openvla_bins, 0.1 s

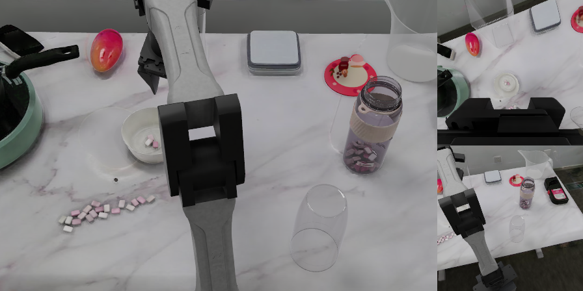R -94 -92 1022, -4 33 94, 96 28 -6, 24. Camera 941, 0 -62 -79

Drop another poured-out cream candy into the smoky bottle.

111 143 127 122 126 125 83
